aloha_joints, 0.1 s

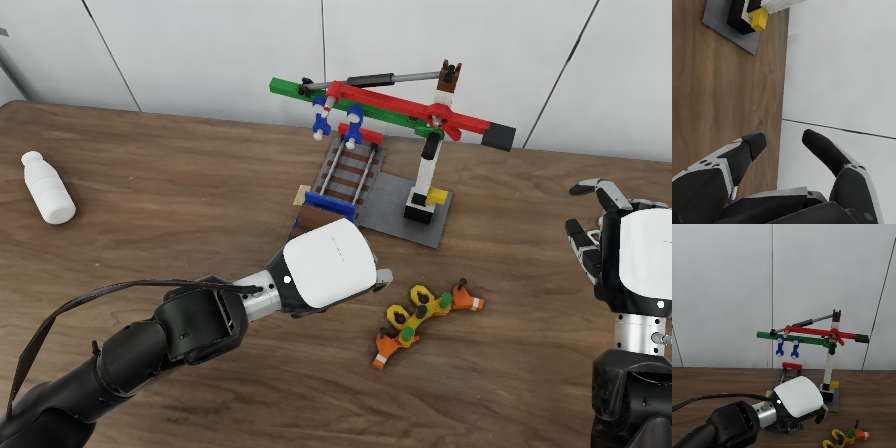R joints -12 -25 -5 -7 -55 1 0, 526 -301 188, 75 26 -61, 62 7 78, 30, tips -9 130 178, -6 181 173, -12 129 110, -34 125 105, -51 127 109. L joints -34 20 -39 -17 60 -7 -37, 418 -45 107, 11 -22 -97, 25 -94 25, 30, tips 53 130 170, 49 182 163, 41 132 105, 62 128 97, 78 128 96. Camera 170 -50 759, 46 6 -88, 12 -99 -1
[-0.589, 0.343, -0.675, -0.293, 1.049, -0.124, -0.641, 0.30, 0.053, 0.130, 0.170, 0.049, 0.182, 0.163, 0.041, 0.132, 0.105, 0.062, 0.128, 0.097, 0.078, 0.128, 0.096, -0.203, -0.433, -0.086, -0.116, -0.953, 0.020, 0.000, 0.29, -0.009, 0.130, 0.178, -0.006, 0.181, 0.173, -0.012, 0.129, 0.110, -0.034, 0.125, 0.105, -0.051, 0.127, 0.109]

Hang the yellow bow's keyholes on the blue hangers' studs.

[-0.691, 0.274, -0.729, -0.180, 1.018, -0.179, -0.660, 0.28, 0.053, 0.131, 0.170, 0.049, 0.181, 0.163, 0.041, 0.132, 0.105, 0.062, 0.128, 0.097, 0.078, 0.128, 0.096, -0.205, -0.431, -0.085, -0.116, -0.955, 0.024, 0.001, 0.34, -0.009, 0.130, 0.178, -0.006, 0.181, 0.173, -0.012, 0.129, 0.110, -0.034, 0.125, 0.105, -0.051, 0.127, 0.109]
